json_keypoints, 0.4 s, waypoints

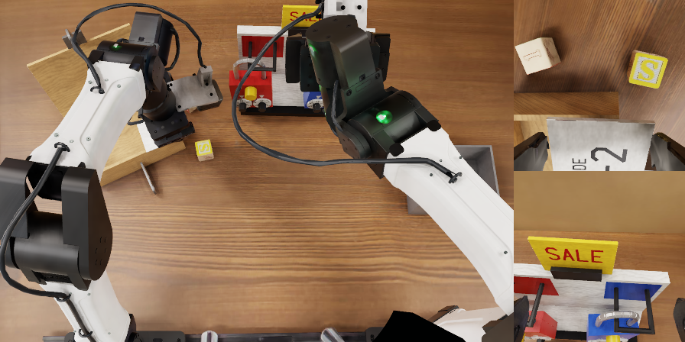R 429 -86 294, 86 -1 -51, 0 -100 3, 90. L 392 172 108, 15 -11 -98, -92 -38 -10, 62. Camera 12 24 910, 33 0 -94, -2 -100 -1
{"right": {"points": [325.4, -84.0, 355.5, 428.6, -30.8, 292.9, 428.6, -140.6, 295.9]}, "left": {"points": [374.2, 184.9, 225.7, 354.1, 156.6, 103.8, 429.3, 187.8, 111.6]}}

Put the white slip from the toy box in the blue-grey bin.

{"right": {"points": [318.0, -141.0, 410.6, 409.9, -70.2, 347.1, 427.7, -179.9, 347.8]}, "left": {"points": [329.1, 144.7, 249.2, 331.6, 104.6, 129.7, 401.9, 132.8, 147.0]}}
